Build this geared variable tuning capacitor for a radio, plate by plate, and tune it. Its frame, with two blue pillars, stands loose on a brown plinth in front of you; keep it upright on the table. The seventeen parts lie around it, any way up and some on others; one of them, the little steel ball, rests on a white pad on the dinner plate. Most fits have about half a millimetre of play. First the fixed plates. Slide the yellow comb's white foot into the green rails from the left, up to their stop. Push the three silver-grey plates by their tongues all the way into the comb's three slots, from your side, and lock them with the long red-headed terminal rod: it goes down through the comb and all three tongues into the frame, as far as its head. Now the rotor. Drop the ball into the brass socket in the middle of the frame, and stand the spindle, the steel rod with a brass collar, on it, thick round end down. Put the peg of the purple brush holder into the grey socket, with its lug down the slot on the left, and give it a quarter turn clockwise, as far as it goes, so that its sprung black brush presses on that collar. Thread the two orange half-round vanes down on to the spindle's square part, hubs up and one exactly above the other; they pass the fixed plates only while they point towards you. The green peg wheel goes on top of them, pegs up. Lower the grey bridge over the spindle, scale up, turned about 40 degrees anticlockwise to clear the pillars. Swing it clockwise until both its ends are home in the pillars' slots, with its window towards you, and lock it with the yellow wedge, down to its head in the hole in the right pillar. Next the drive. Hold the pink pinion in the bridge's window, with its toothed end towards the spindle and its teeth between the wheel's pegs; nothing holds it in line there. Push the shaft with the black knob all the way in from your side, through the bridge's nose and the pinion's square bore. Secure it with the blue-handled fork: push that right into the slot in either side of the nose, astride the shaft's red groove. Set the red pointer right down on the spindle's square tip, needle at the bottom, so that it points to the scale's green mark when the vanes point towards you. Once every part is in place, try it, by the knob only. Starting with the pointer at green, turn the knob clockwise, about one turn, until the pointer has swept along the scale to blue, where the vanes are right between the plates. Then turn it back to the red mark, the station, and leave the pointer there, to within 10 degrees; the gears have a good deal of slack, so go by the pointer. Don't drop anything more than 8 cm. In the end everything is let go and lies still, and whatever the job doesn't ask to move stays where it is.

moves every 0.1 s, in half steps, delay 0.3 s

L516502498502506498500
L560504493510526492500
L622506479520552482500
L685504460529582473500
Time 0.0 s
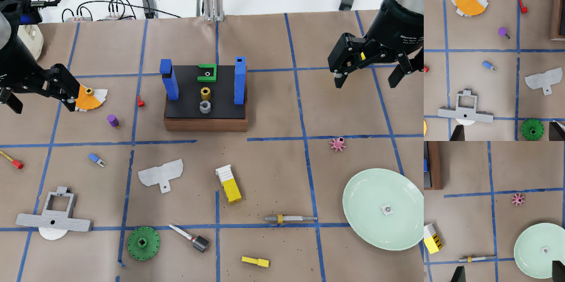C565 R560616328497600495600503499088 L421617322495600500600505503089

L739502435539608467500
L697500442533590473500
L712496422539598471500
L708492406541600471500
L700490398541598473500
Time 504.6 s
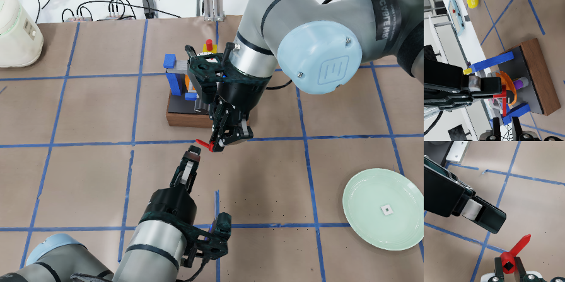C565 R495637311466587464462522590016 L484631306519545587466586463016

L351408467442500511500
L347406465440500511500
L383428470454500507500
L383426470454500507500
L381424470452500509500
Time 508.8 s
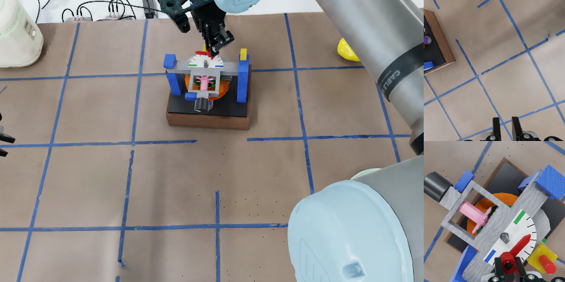C565 R494641374499600500444500583016 L423593294505597524455523414016

R496502496498502500490
R490502494498504500490
R484502490498506500490
R478504488500506500490
R480502488
R484508490
R488512492500504500490
R492512494
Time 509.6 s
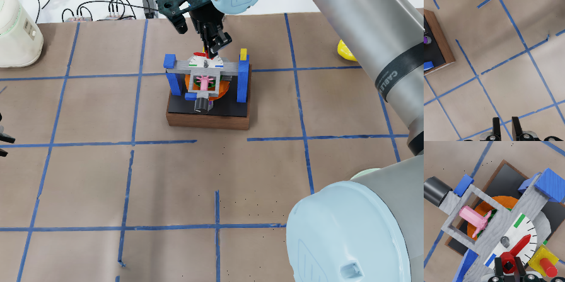C565 R492642373499600499446500584016 L423594294505597523455523414016

R494512496
R496512498
R496512498
R498512500
R498512500
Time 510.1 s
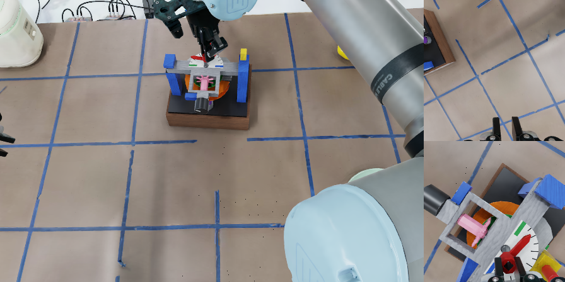C565 R491644372499600499447500585016 L423594294505597523455523414016

R498512500
R498512500
R498512498
R498510500
R498510498
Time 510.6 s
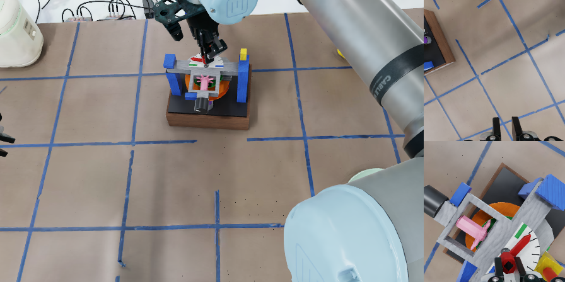C565 R491645372499600499447500585016 L423594294505597523455523414016

R498510500
R498510500
R498508500
R498508500
R498508498
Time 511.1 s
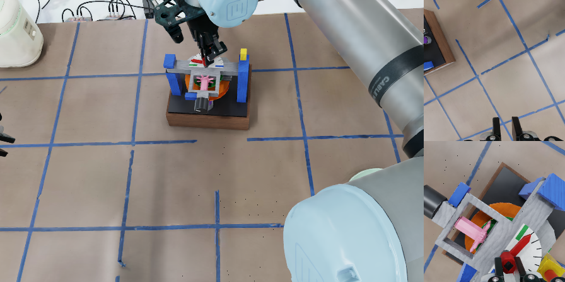C565 R491647372499600499447500585016 L423593294505597524455523414016

R498508498
R498510500
R498508500
R498506500
R498504500
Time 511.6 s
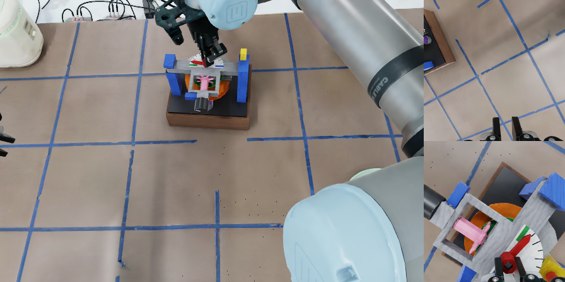C565 R490648372499600499447500585016 L423593294505597524455523414016

R500504498
R500504498
R500504498
R500500500
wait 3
R500500500500500500514
R500500500500500500510
R500500500500500500510
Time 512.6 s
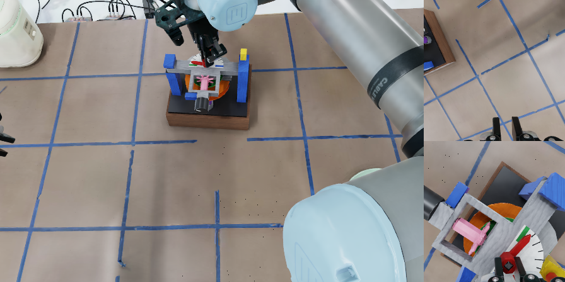C565 R490648372499600499447500585016 L423593294505597524455523414016

R500500500500500500510
R500494500500500500508
R500486500
R500464500
R500444502
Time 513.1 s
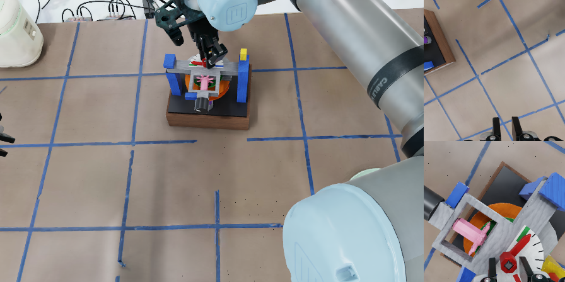C565 R490648372499600499447500585026 L423593294505597524455523414016

R490418508
R482396516
R474398521
R470412521
R478438514
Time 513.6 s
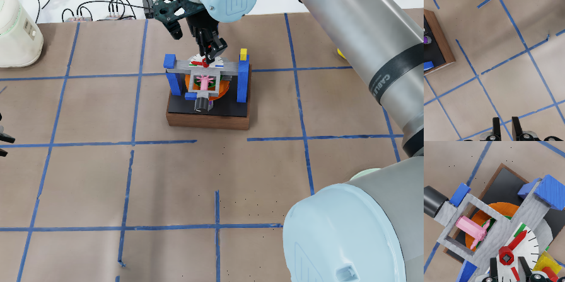C565 R490643372499600499447500585025 L423593294505597524455523414016

R484460510
R492478504
R494488502
R498494500
R498496500
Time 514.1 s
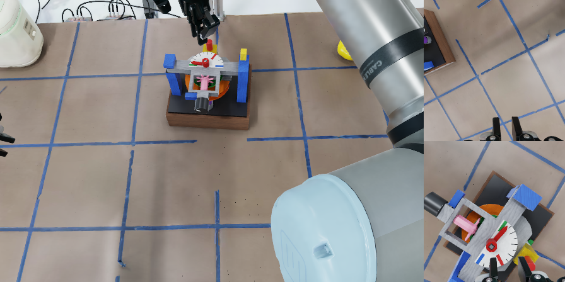C565 R487631375498600499447500585025 L423593294505597524455523414016

hold
hold
hold
hold
hold
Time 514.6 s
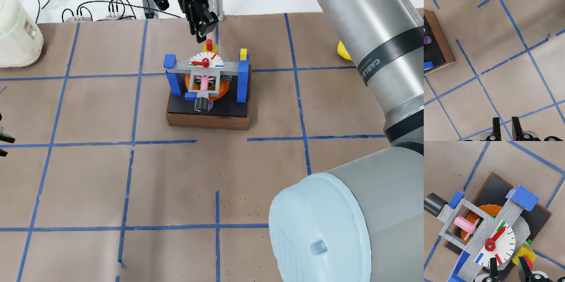C565 R486630375499600499447500585025 L423593294505597524455523414016

L500502502502502502500
L502508512504502504500
L505516526508504508500
L511526542514506512500
L517534558520508516500
L528540571526510519500
L540546579532510521500
L552548583536512521500
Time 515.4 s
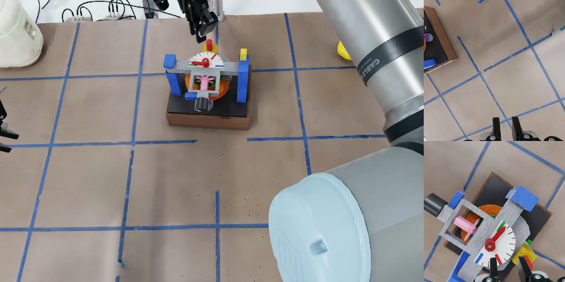C565 R486630375499600499447500585025 L424595297503596527453525415016

L564548581542512519500
L576546574546512517500
L585542562548510515500
L593536548550510511500
L595530532550508509500
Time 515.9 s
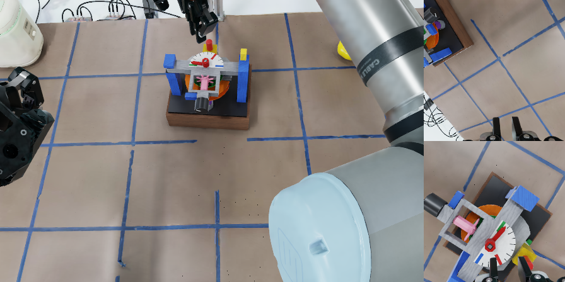C565 R486630375499600499447500585025 L430601309495590543445534423016

L594526516548508505500
L590520502546506501500
L580516492542506499500
L570512485536504497500
L556510483528504495500
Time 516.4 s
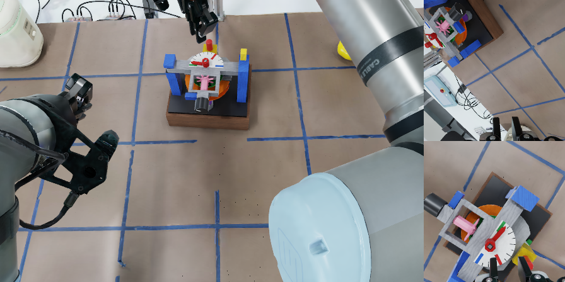C565 R486630375499600499447500585025 L443606316492575565439548437016

L540508485520502496500
L526506489512502498500
L514504492508502498500
L508504496
L504504498
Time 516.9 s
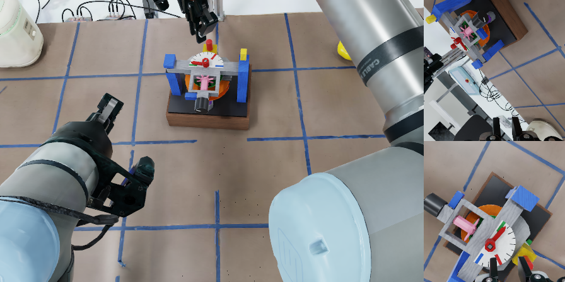C565 R486630375499600499447500585025 L453608315495562578438559448016

hold
hold
hold
hold
L500500502
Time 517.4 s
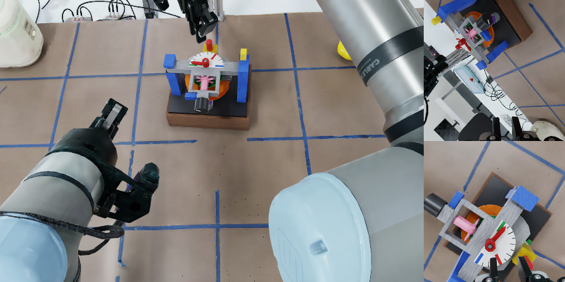C565 R486630375499600499447500585025 L454608314496560580439561451016

L504500510
L510500520504500500500
L521500536508500498500
L531500549514500496500
L539504561516502496500
L547510571520502494500
L556516579522502494500
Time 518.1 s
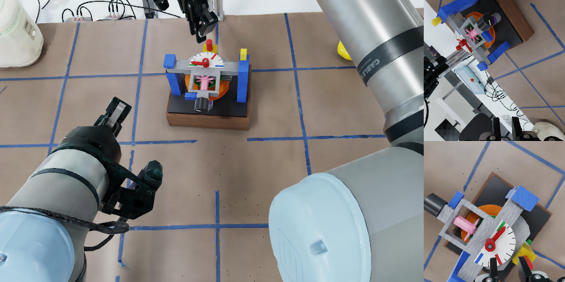C565 R486630375499600499447500585025 L455609316496559580438562451016

L562522583526502491500
L566530585528502491500
L570538583530502489500
L572546579532504487500
L571556571532504487500
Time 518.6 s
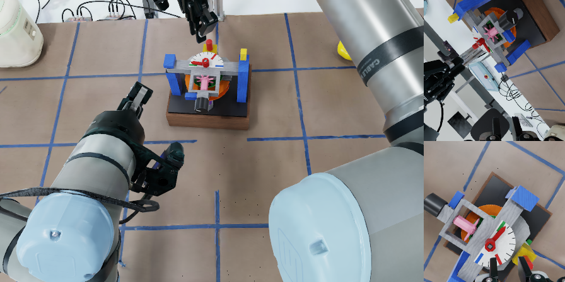C565 R486630375499600499447500585025 L463611327499551586440568459016

L571564561534504485500
L567572551534502485500
L563580537534502485500
L559586525534502485500
L552590511532502485500
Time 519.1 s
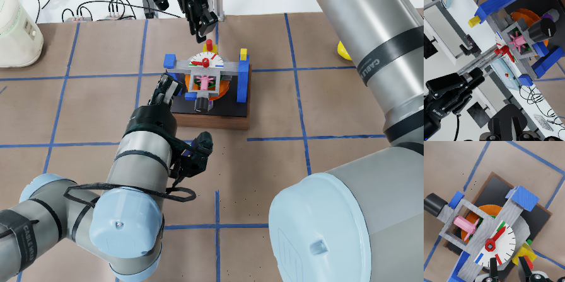C565 R486630375499600499447500585025 L474619338503537593444578471016

L546592499532502483500
L538594487530502483500
L530592477530502483500
L521590470528502485500
L515584464524502486500
